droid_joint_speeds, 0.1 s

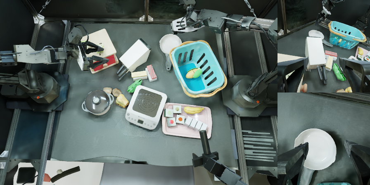R joints -40 2 27 -18 35 50, 299 -163 104, 42 24 -88, 26 -96 -14, 63. L joints 24 -40 68 35 -8 -50, 111 174 186, 30 -88 -38, -87 -41 27, 63. Camera -314 6 909, 34 2 -94, 3 -100 -1

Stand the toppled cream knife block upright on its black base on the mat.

[0.00, 0.00, 0.00, 0.00, 0.00, 0.00, 0.00, -0.44, 0.31, -0.29, 0.46, 0.77, -0.75, 0.00]
